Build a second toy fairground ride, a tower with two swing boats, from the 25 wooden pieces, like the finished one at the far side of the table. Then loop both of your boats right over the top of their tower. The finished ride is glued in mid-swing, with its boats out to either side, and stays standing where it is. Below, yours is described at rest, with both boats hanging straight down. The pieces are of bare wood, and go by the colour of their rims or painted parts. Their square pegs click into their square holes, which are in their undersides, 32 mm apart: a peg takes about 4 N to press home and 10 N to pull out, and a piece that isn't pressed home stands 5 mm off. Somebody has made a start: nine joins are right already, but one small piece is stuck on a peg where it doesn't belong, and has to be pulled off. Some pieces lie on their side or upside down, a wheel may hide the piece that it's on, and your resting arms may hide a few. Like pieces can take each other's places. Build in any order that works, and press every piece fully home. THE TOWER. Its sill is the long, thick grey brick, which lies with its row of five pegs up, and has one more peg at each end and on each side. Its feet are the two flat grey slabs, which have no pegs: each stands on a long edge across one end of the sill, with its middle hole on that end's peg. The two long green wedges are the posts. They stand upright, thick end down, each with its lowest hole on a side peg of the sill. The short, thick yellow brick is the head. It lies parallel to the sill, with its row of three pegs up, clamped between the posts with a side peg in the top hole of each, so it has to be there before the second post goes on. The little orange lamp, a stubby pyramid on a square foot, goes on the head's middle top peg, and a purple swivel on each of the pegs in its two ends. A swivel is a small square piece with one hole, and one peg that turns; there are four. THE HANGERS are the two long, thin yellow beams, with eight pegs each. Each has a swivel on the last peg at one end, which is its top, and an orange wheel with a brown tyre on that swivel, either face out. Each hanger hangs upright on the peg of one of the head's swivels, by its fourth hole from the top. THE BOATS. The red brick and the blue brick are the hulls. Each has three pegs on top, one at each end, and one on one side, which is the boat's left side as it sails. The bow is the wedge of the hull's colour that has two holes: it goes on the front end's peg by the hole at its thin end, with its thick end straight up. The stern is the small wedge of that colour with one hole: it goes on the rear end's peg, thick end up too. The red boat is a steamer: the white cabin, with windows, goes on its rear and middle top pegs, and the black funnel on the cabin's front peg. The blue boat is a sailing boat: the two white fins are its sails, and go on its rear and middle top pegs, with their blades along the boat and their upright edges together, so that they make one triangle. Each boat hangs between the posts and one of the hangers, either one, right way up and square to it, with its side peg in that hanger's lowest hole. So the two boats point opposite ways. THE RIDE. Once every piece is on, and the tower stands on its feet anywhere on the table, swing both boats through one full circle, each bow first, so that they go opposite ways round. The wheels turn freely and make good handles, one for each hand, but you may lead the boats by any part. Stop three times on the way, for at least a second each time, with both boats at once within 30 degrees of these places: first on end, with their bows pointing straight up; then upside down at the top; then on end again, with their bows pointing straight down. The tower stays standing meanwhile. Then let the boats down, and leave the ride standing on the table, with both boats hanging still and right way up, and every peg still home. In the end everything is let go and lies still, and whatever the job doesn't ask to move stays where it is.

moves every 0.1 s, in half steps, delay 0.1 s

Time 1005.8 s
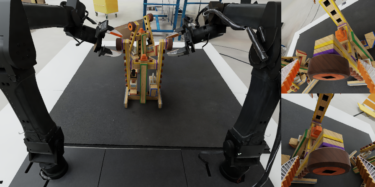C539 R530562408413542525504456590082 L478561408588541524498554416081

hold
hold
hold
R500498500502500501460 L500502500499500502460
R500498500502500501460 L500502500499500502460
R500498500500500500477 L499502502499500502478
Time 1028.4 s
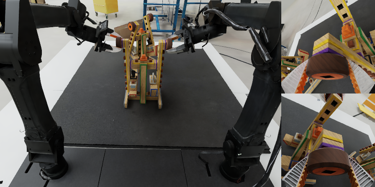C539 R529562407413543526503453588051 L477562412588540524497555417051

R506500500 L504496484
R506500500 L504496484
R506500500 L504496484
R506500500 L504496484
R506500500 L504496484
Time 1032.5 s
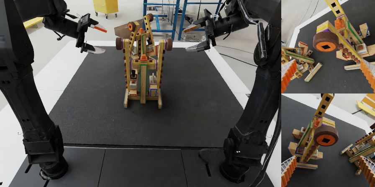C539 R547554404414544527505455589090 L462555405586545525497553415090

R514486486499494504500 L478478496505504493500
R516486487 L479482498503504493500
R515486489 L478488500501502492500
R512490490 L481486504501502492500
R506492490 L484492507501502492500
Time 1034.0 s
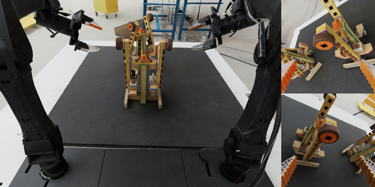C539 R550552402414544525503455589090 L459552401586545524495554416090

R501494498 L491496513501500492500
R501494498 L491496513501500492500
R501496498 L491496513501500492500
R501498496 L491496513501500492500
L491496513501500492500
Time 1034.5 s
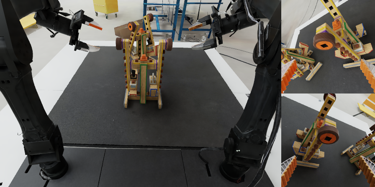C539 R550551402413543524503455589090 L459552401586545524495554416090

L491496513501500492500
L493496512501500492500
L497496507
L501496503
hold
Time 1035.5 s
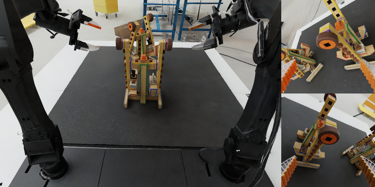C539 R550551401413543524503455589090 L458552403588542524497554416090

hold
hold
hold
hold
hold
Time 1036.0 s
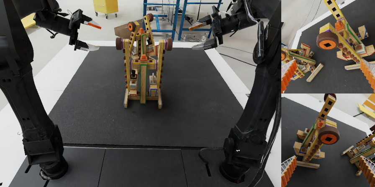C539 R550551401413543524503455589090 L458552403588542524497554416090

hold
hold
hold
hold
hold
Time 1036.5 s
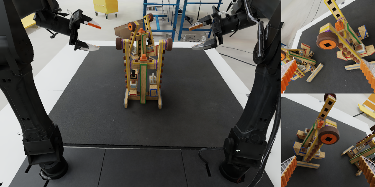C539 R550551401413543524503455589090 L458552403588542524497554416090

done
